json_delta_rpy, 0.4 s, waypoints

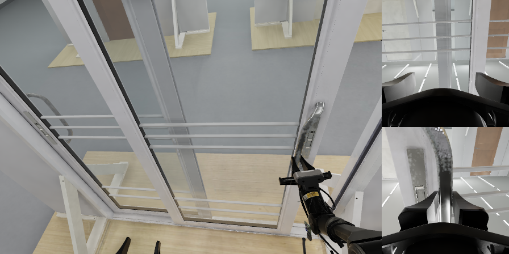R 544 -156 910, 98 20 5, -20 98 -2, 22. L 188 301 971, 100 1 0, -1 100 3, 86. Camera 3 1 1683, 65 24 -72, 17 -97 -17

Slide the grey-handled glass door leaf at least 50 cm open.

{"right": {"position": {"x": -11.2, "y": 88.9, "z": 7.9}, "rotation": {"roll": 1.7, "pitch": -1.3, "yaw": 10.8}, "grip": 0.00}, "left": {"position": {"x": 0.0, "y": 0.0, "z": -0.1}}}
